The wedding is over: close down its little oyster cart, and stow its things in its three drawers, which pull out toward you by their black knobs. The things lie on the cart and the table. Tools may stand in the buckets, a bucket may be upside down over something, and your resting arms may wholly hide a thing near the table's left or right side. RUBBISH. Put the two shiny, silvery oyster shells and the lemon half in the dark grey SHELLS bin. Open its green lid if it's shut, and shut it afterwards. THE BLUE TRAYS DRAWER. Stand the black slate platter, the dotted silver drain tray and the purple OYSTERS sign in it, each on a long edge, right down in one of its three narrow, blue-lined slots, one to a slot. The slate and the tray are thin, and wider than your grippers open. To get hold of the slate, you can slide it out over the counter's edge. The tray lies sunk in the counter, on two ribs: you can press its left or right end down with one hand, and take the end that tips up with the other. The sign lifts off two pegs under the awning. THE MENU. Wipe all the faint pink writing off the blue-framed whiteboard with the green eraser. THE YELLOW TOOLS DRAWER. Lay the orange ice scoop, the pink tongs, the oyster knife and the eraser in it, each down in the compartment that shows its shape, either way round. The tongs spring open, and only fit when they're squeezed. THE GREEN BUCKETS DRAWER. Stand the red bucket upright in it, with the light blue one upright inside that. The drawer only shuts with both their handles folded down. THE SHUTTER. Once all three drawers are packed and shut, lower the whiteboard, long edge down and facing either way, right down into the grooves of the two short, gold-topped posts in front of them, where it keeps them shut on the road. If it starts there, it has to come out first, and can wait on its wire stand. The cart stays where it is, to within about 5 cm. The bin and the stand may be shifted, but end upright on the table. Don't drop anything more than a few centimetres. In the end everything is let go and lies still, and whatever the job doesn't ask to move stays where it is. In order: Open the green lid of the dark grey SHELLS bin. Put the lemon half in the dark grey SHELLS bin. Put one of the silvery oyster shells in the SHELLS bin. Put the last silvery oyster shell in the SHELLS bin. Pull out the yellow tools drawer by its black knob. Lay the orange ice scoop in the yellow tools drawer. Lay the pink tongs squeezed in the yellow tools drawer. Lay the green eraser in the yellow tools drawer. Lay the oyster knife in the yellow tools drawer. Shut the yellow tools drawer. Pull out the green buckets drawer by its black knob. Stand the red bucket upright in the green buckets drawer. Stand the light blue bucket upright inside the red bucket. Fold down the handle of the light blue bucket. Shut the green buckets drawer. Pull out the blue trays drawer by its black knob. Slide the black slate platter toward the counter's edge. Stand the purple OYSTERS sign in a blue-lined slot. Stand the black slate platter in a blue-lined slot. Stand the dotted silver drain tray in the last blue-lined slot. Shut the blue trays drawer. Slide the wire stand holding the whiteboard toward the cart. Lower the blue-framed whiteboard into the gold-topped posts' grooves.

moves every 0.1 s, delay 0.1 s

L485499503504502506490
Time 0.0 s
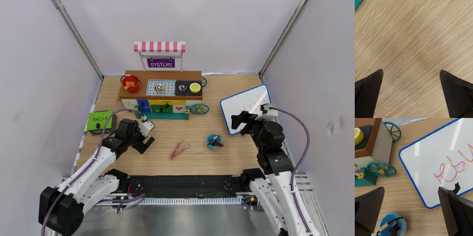C559 R570657349489530595595530502087 L449696337535580549567515428088

L471499506508504512490
L457498509512505518483
L453497509514508522490
L453496510514510524483
L453496511514511524490
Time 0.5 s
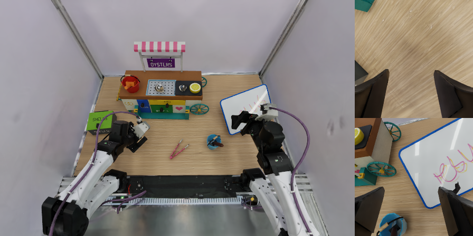C559 R570657349489530595595530502087 L437696339524579557564531430068

L453494513515512525483
L454492516516512525490
L457490518517514524483
L459488520518515524490
L460487521518516524487
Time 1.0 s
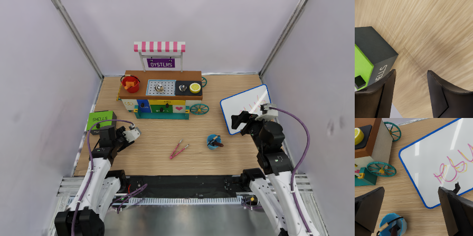C559 R570657349489530595595530502087 L417697340505575565548555432044

L462485522519517525493
L477483521516516519495
L480482521516516518500
L482482521514515516500
L480486518513513516500
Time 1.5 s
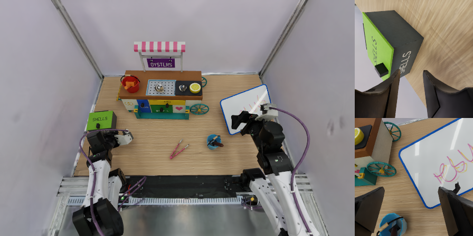C559 R570657349489530595595530502087 L402696344495566575528573438035

L486488515511511512500
L491486516511511511500
L493485515511511510500
L491486513510509510500
L492487511509508509500
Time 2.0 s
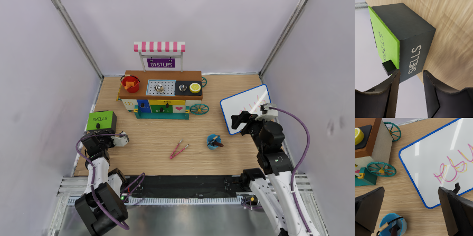C559 R570657349489530595595530502087 L395695346493560579515579441035

L494488511509508508500
L495489510508507507500
L495490509508507507500
L495489510508507507500
L497489509507506506500
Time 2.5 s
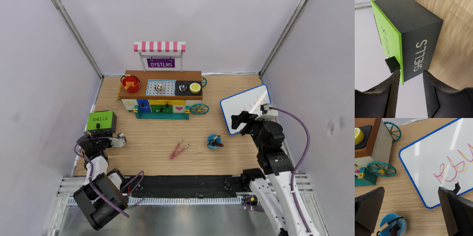C559 R570657349489530595595530502087 L391695347492557582508582444035

L500489508506506505500
L503490507505505504500
L504491505504505502500
L504493505504504502500
L504493504504504501500
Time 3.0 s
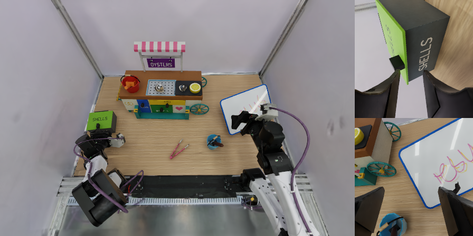C559 R570657349489530595595530502087 L390694348492554584504584446035

L503494504503503501500
L502495503502502501500
L501497502
L500498501
hold
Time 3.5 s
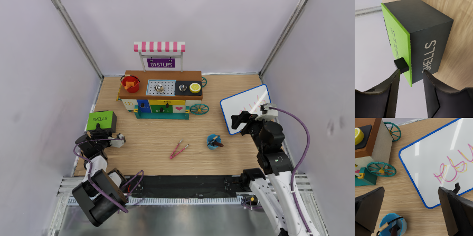C559 R570657349489530595595530502087 L391693349494552585502585448035

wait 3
L500500506
L500500513500498500500
L499500519
L497498522500496500500
L494491517501495500500
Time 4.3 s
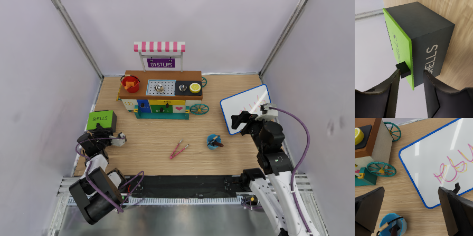C559 R570657349489530595595530502087 L392694352495552585500585448035

L490480512502494501500
L489470510504494502500
L491471509503495501500
L495475509501496499500
L496479510499497498500
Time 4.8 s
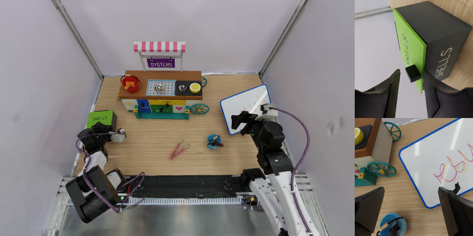C559 R570657349489530595595530502087 L391689356492551586500586449035

L496467517499497499500
L495456523
L494451529
L494453531500497499500
L493466535498496497500
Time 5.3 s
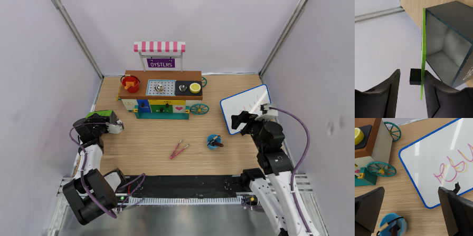C559 R570657349489530595595530502087 L390675363493549587499587451035

L493474538496496497500
L493483540497496497500
L493488537497496498500
L493492532498496498500
L494494521499495498500
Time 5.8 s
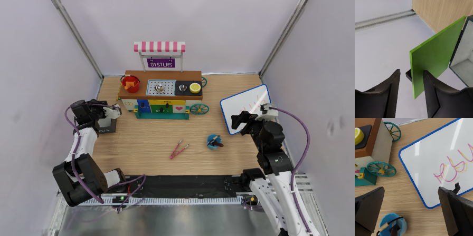C559 R570657349489530595595530502087 L389667378494551586500586449035

L495494518500496499500
L496495516500496499500
L496495519500496499500
L496494519501496499500
L496493517501496499500
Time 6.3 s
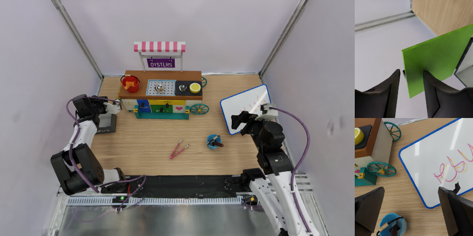C559 R570657349489530595595530502087 L388668384494553585501585447035

L496492515502497500500
L495490516503497500500
L496490516503497500500
L496490515503497500500
L497490512503497500500
